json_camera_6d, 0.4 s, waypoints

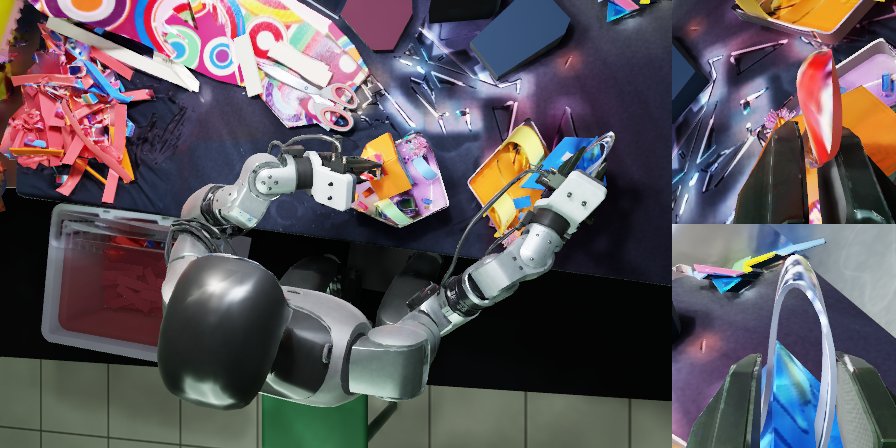R 362 -92 710, 58 -80 16, 82 56 -16, 25. L 59 -82 759, 93 -8 36, -9 90 42, 6. Camera 934, -21 0 -98
{"right": {"position": [0.362, -0.092, 0.710], "rotation": [-0.039, -0.226, -0.973, 0.815, 0.556, -0.162], "gripper": 0.025}, "left": {"position": [0.059, -0.082, 0.759], "rotation": [0.359, 0.424, -0.831, -0.086, 0.902, 0.423], "gripper": 0.006}}

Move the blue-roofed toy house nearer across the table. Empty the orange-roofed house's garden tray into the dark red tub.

{"right": {"position": [0.360, -0.093, 0.707], "rotation": [-0.052, -0.217, -0.975, 0.823, 0.543, -0.165], "gripper": 0.000}, "left": {"position": [0.047, -0.085, 0.756], "rotation": [0.351, 0.410, -0.842, -0.069, 0.908, 0.413], "gripper": 0.000}}
